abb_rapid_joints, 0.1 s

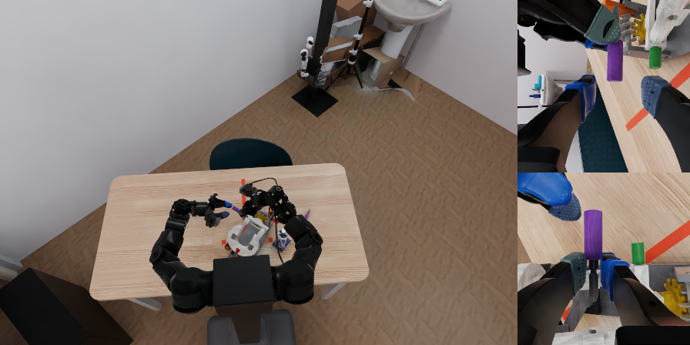R joints 52 23 -49 64 74 22 -63, 337 0 175, -2 65 -76, 69 -54 -49, 14. L joints -48 -30 47 50 53 -10 -69, 350 60 179, 13 -91 -40, -39 32 -87, 41. Camera -162 -38 1334, 50 -3 -86, -8 -100 -1
T_ROB_R: MoveAbsJ [51.8,23.4,-48.7,64.1,73.9,22.0,-62.7], vmax, fine, tool0;
T_ROB_R: g_MoveTo 14.0;
T_ROB_L: MoveAbsJ [-47.8,-30.1,47.5,49.7,53.1,-10.1,-69.4], vmax, fine, tool0;
T_ROB_L: g_MoveTo 40.9;

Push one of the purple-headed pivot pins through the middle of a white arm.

T_ROB_R: g_MoveTo 0.0;
T_ROB_L: MoveAbsJ [-48.3,-27.6,48.0,47.9,53.7,-9.0,-68.5], vmax, fine, tool0;
T_ROB_L: g_MoveTo 40.3;
